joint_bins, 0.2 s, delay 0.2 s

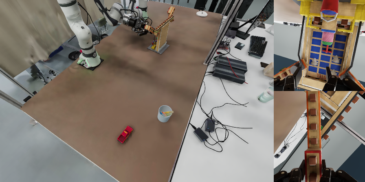R joints 65 -3 1 -151 -106 106 19, 411 -181 299, 100 -3 -8, 8 63 77, 36. L joints -55 32 -17 -134 132 93 9, 387 22 155, 94 -33 1, 33 93 -15, 53. Camera 850 -1135 850, -29 50 -82, 87 49 -1

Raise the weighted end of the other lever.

128 128 128 128 128 128 128 105 128 115 125 114 111 117 104 151
